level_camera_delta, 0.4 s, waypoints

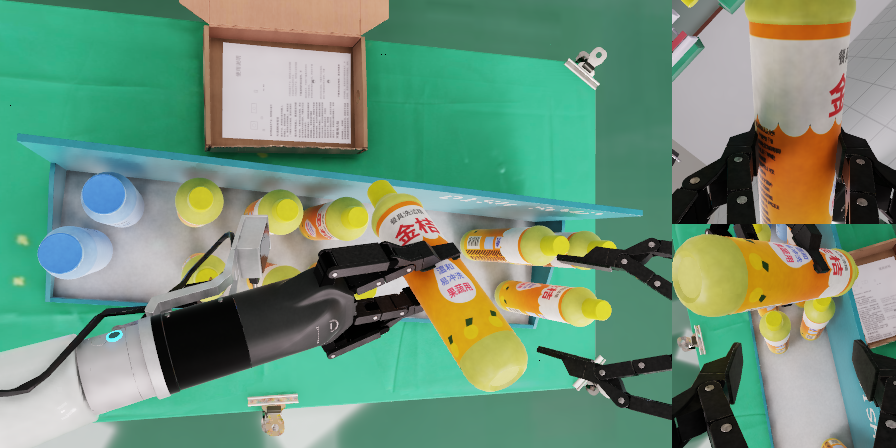R 301 411 -51, -58 80 15, 25 0 97, 72. L 227 473 -26, 97 0 25, -18 -70 69, 45. Camera 889, 26 96 3, 96 -26 0

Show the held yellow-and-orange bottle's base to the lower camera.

R496494501500500499501 L502500497594501525487
